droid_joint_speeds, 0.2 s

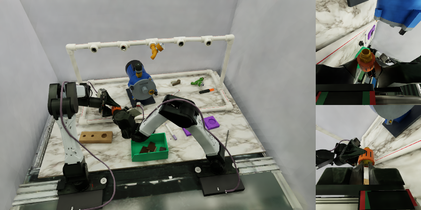R joints 67 126 68 47 57 62, 325 143 119, 98 16 -11, 1 -62 -78, 9. L joints 1 120 78 -41 69 -18, 363 153 114, 7 -93 -36, 17 -35 92, 52. Camera -425 22 886, 71 -9 -70, -12 -99 0

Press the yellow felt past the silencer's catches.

[-0.02, 0.01, 0.01, 0.01, -0.02, -0.01, 0.91, 0.00, -0.02, -0.03, 0.02, 0.00, -0.01, 0.88]
